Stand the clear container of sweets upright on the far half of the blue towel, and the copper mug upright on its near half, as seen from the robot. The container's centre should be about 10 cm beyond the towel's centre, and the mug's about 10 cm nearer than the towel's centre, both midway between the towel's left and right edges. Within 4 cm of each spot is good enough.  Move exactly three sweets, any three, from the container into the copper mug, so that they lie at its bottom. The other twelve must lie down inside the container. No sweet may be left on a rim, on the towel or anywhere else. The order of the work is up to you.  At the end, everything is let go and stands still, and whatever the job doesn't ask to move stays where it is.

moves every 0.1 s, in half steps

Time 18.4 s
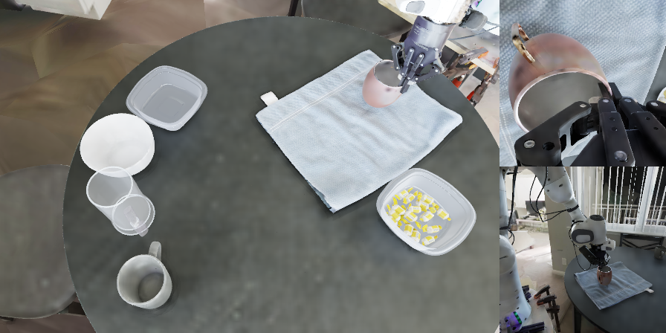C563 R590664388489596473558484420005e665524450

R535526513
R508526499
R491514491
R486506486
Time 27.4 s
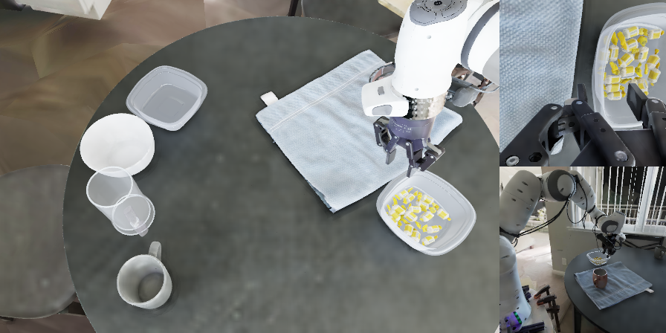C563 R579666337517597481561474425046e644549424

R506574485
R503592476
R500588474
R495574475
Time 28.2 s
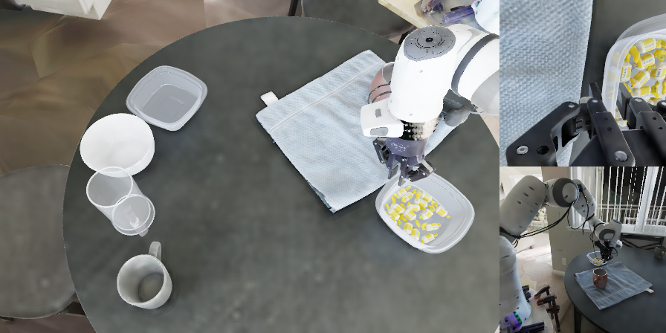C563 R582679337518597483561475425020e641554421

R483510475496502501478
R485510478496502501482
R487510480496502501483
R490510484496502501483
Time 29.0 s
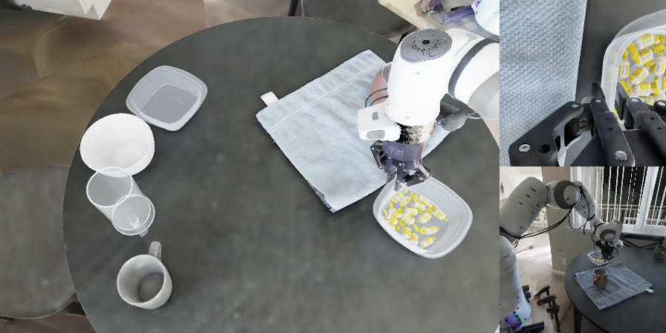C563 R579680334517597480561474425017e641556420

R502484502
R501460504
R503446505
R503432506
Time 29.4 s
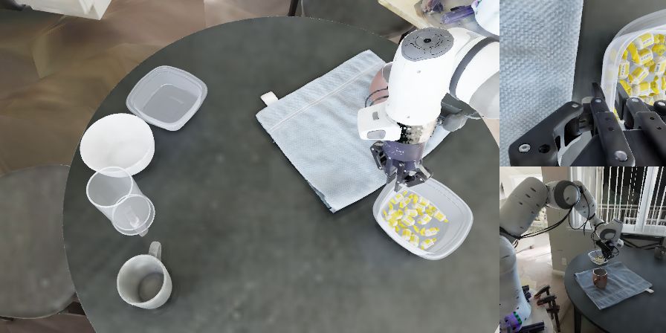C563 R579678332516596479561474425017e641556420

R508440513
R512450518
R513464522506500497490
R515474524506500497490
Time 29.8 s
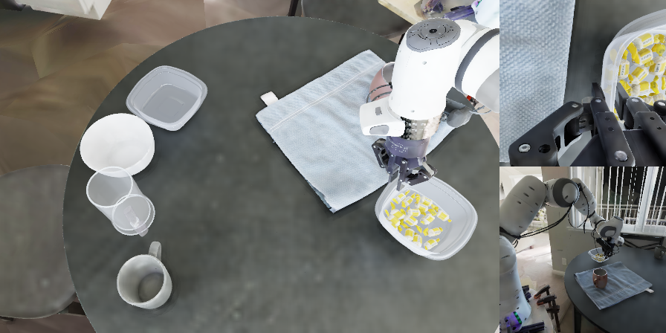C563 R578674331515596478561473426017e642554421

R513476524506500497490
R513476524506500497490
R511478522506500497490
R510482518
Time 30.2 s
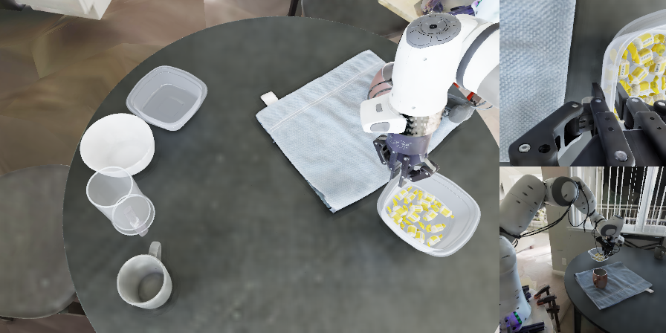C563 R579671333517596479561473426017e642553421

R508492513
R507500509
R503504505
R502504502
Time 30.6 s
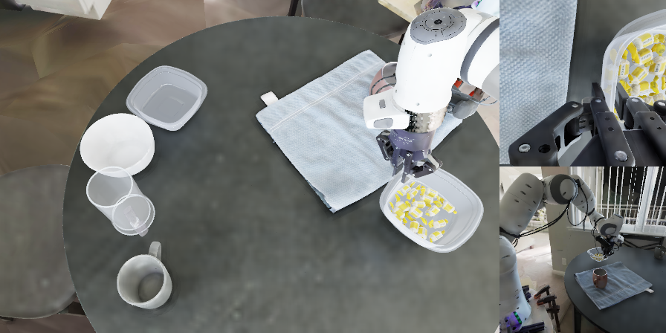C563 R580671334517597481561474425017e643551422

R498504500
R496502497
R495500495
R495500495
R497500495
R495500495
R495500495
R497500495
R497500495
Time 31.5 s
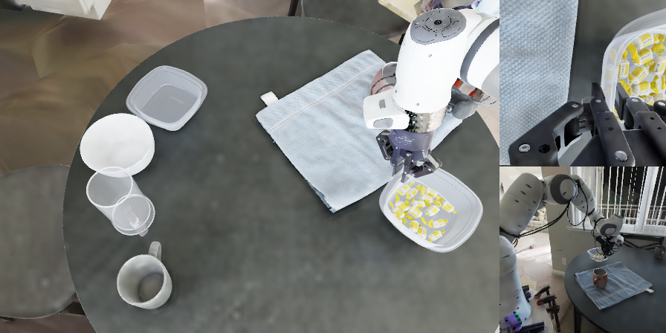C563 R580671335517597481561474425017e643551422

R497500495
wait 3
R486502514
R472502530
R445502565500502500490
R425502592
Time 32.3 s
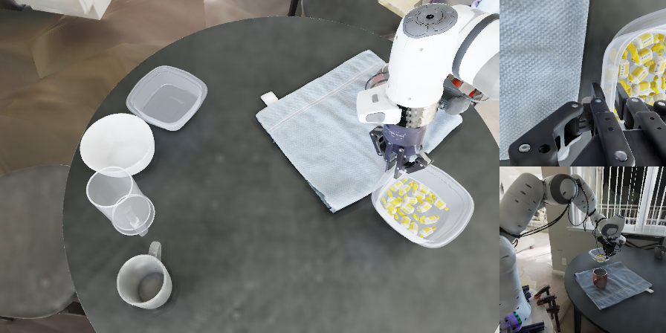C563 R575671338515597481560475424017e642551424

R409502617498500500490
R407502630498500498490
R412500635
R419498632499498494490
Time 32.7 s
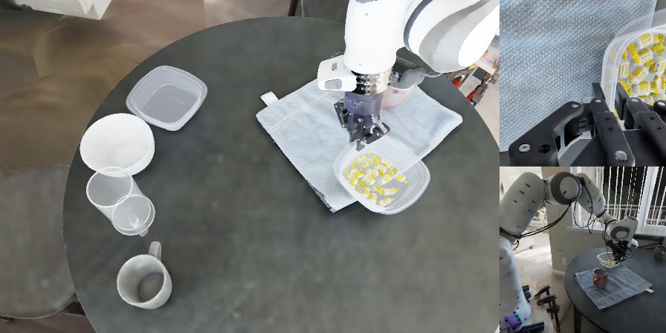C563 R558671357513597481557477422017e636551430

R422498628497498494490
R420496622497498494490
R425502607497498495490
R428508593497496495490
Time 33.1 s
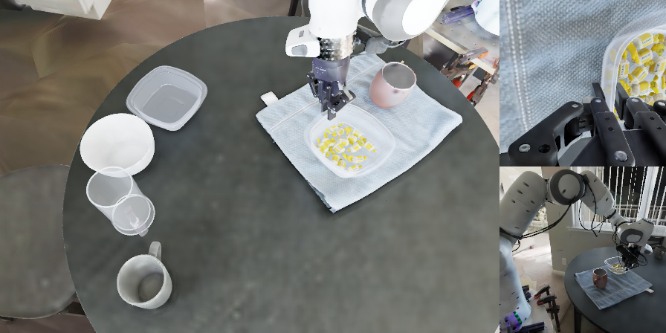C563 R544671377513597481555477420017e631552436

R449528564497494495490
R464546537497494495490
R484550514497494495490
R494548499495494495490
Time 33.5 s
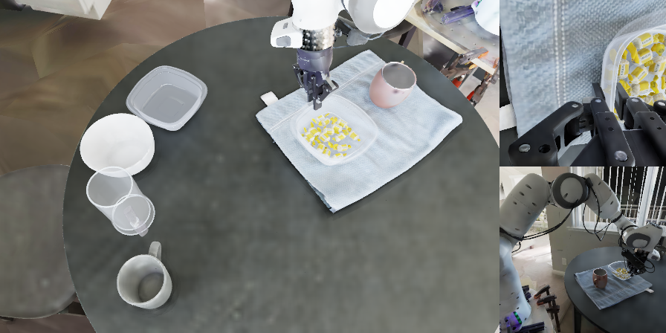C563 R539675385514597481555477420017e627554439

R497532492495494495490
R495520489494494497490
R495512489494494497523
R497512492494494497523
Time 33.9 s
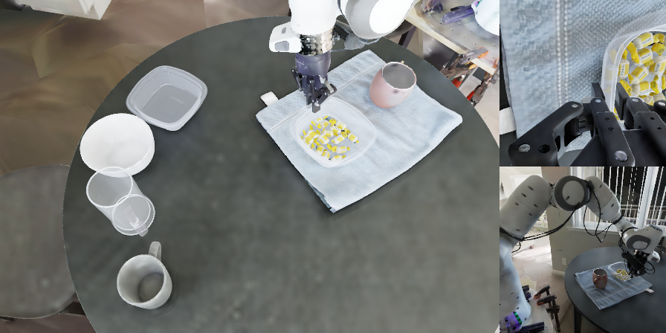C563 R538677385514597482555477420022e626556438

R499512492494496497523
R501512492494496497513
R501510494494496497500
R501506496494498497500
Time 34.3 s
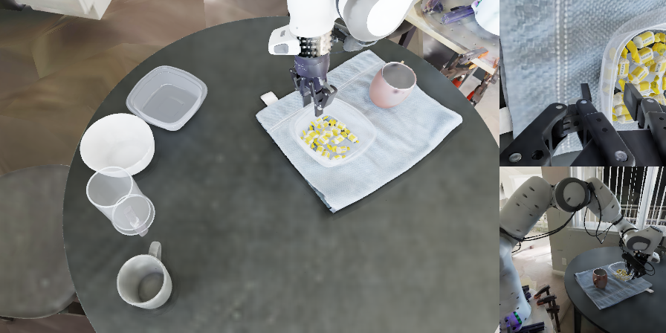C563 R538678384514597481557476421040e626557438

hold
hold
R502496500
R502496498
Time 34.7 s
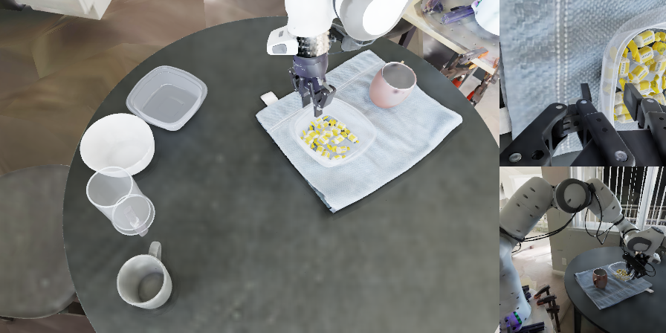C563 R538678384515597479557474422040e625558438

R504498499
hold
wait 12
R497474508
R494448513
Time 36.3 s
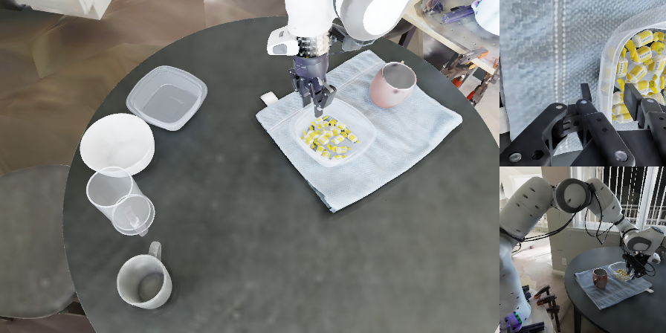C563 R538678384516596479557474422040e625557438

R495424507505500505500
R498410502509500509500
R517416466520500519500
R538428433529502526500
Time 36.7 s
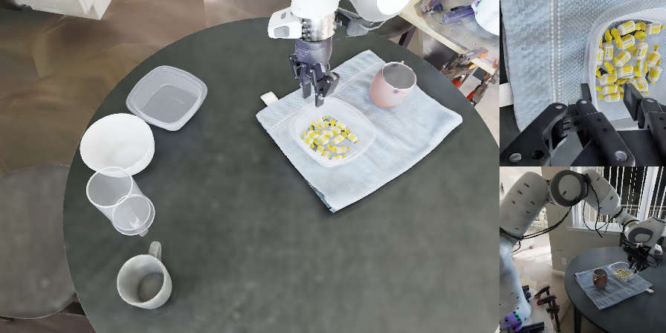C563 R537665382511598481558479421040e630552438

R551448410530502528500
R550462402528502532500
R536476428521502525500
R518486456515504520500
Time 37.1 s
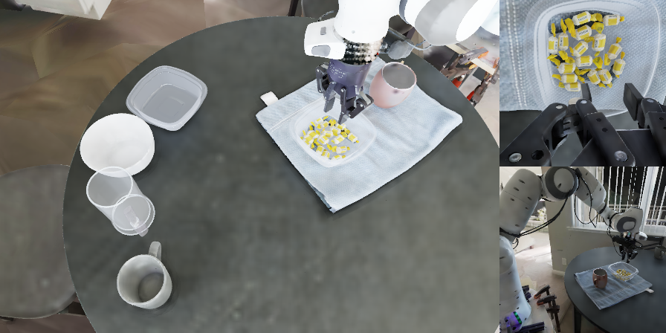C563 R547659366500600493560494420040e639548431

R497492490508504513500
R485496508507504511500
R482498514505502509500
R486498510505502509500
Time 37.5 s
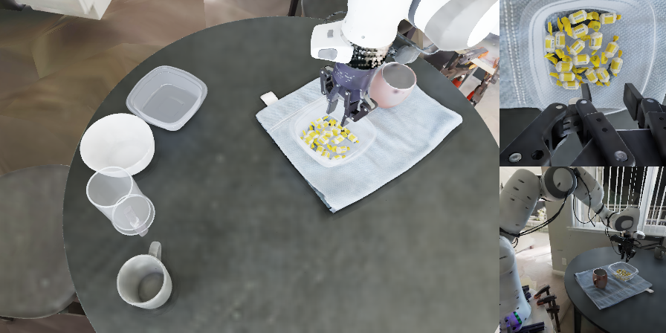C563 R547659365498600495559497419040e641547429

R489496505503500506500
R492496501503500506500
R494496499503500506500
hold
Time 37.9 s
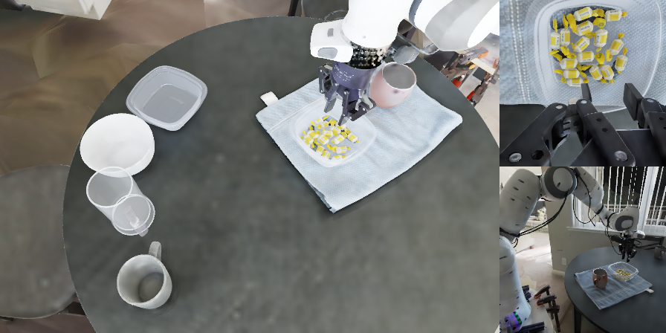C563 R546658365495600496559500419040e641547429

hold
hold
hold
hold
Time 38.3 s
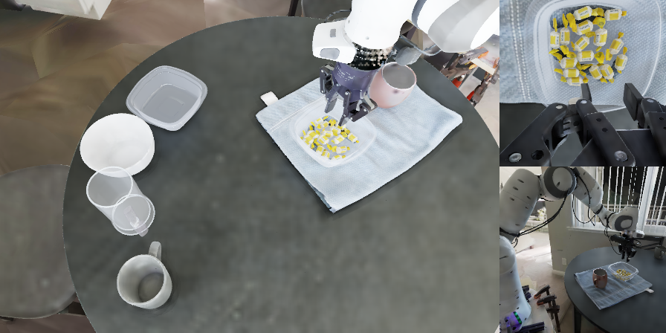C563 R546658365494600497559501419040e641547429

hold
hold
hold
hold
R511520495499514494481
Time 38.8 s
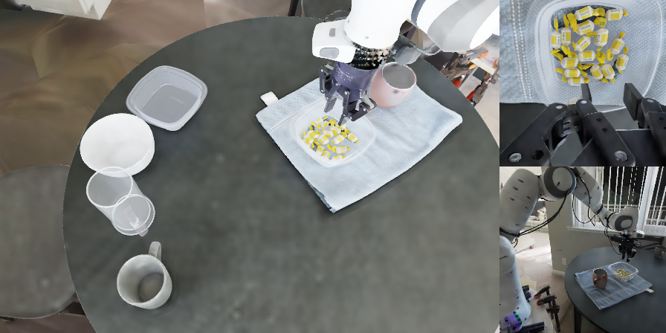C563 R546658365494600497558501419038e641547429

R524538489500526488481
R535564483497550475485
R544584474497570465495
R536596473497574463500
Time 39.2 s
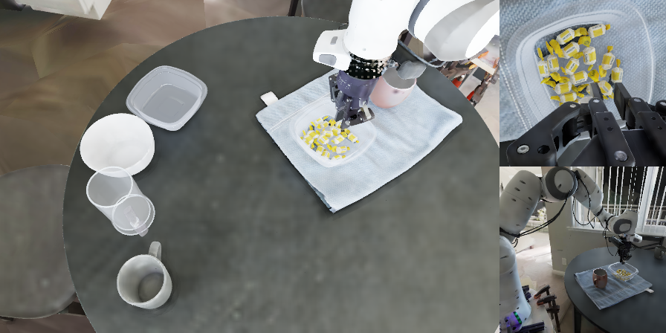C563 R552666365503600497536496407020e640549427

R523600469497570465500
R506588469497546475500
R498576473498526484500
R493556475498512488500
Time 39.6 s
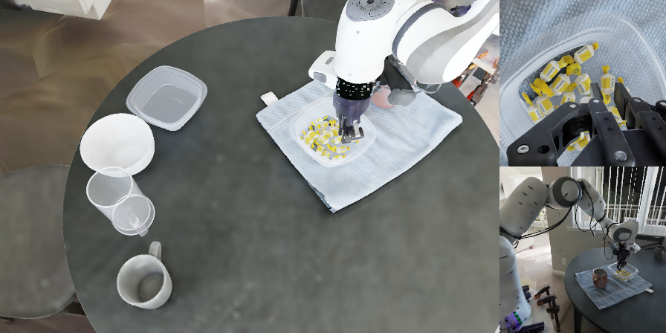C563 R555678364512599496514494401020e637556424

R491542475495506491500
R491526475495504493500
R493516477495504493500
R493510479495504493500
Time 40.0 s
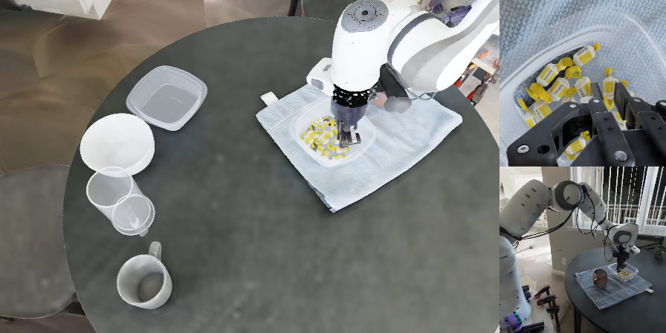C563 R555681363513599496513495401020e635559423

R493508479493504493500
R495510479493502493500
R495510481495502493500
R494510485495502493500
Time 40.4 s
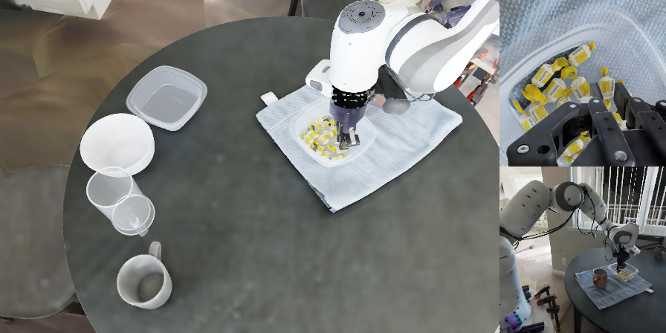C563 R555682362514599495511493401020e635560423

R494504487
R495500491
R499498496
R500496498
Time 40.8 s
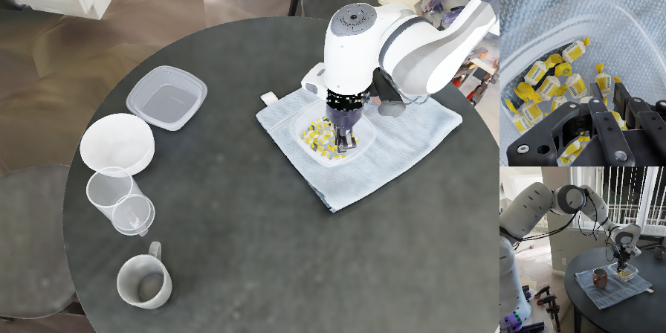C563 R554683361516599493510491401020e633562423

R502496500
hold
R504500503
R504500503
R504500503
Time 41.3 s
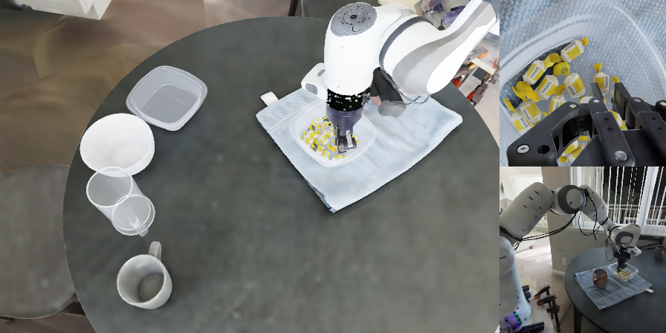C563 R554683360516599493510491401020e633562423

R504500503
R504500503
R504500503
R504500503
R504500503
R504500503
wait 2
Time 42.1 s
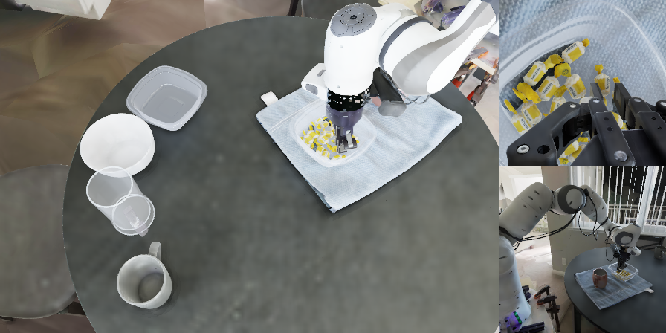C563 R554683361516598493511491401020e633562423

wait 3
R500500502
R499502504
R501508506502500500500
R503512506
R505518509502500500500
R505524509504500499500
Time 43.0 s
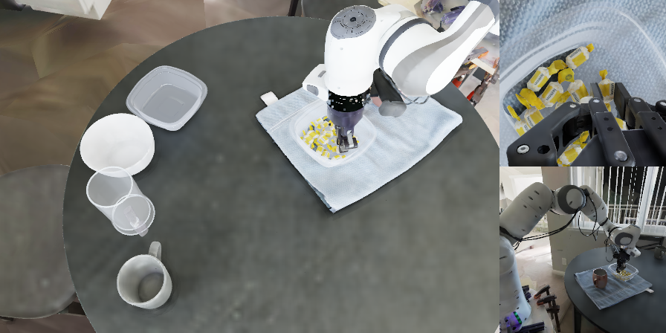C563 R555684362517598494510492401020e633562423

R501520506
R497516504
R496514501
R496514501
R496514501
R496514501
R496514501
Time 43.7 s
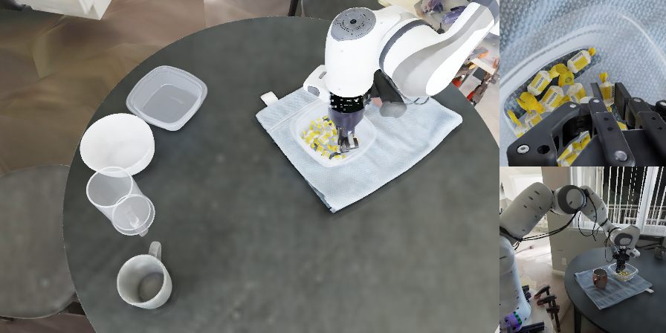C563 R556685362518598494511492401020e633562423

R494512501
R494510501
R492506501
R488498498
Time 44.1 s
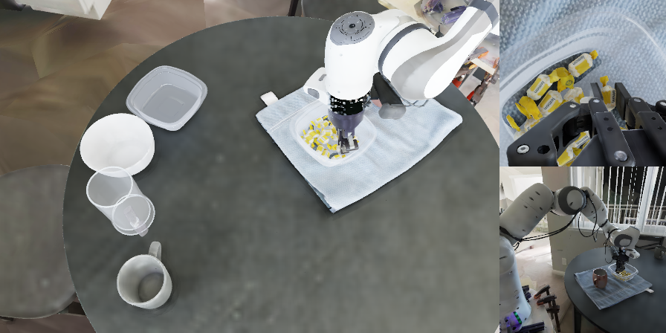C563 R557687363518598495511493401020e633563422

R488498498
R490498499
R494498497
hold
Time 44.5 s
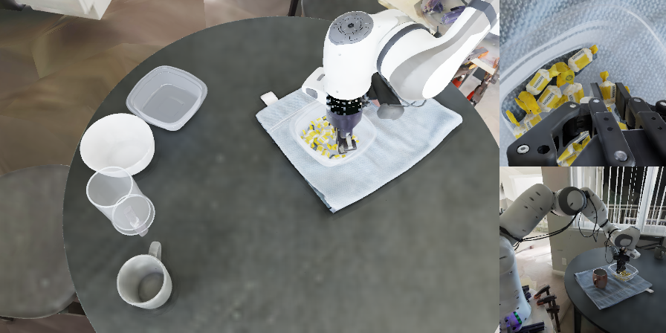C563 R555687362517598495511493401020e633563422

hold
hold
hold
hold
R502498500500500500480
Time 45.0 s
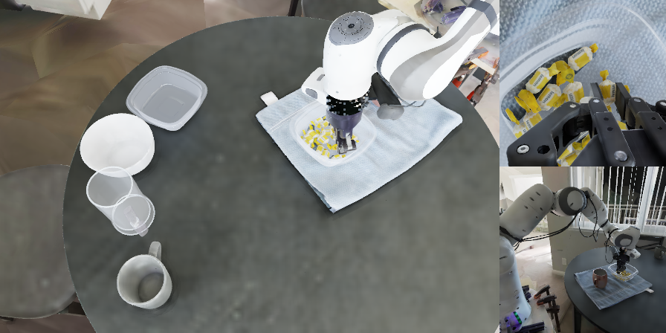C563 R555687362517598495511493401018e633564422

R502498500500500500480
R502498500500500500484
R502498500500500500485
R502498500500500500485
R502498500500500500485
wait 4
R498474502
R494452503
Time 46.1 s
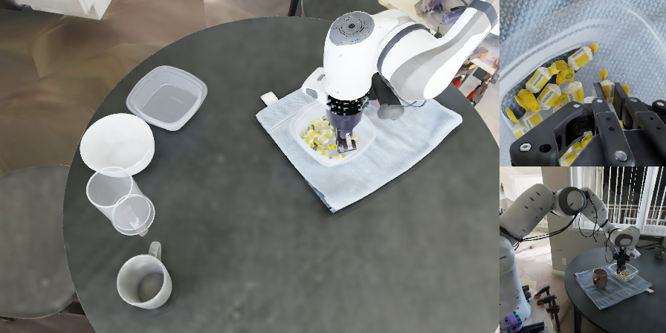C563 R555686362517599495511493401015e633563422

R489404505501500506490
R487366508503500510490
R496350512508500517490
R508350515511500522490
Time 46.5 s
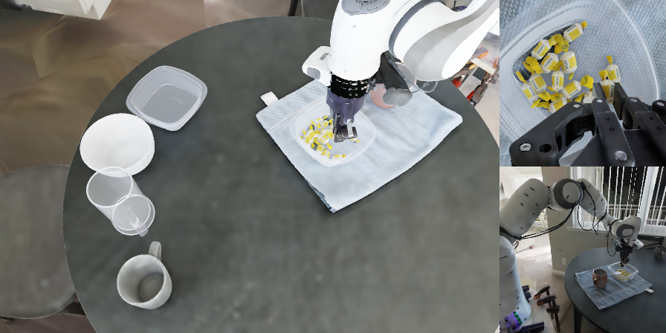C563 R549669361507600496512496401015e637556424

R522386517510500518490
R529418520507500511490
R527460524505500505490
R519486525
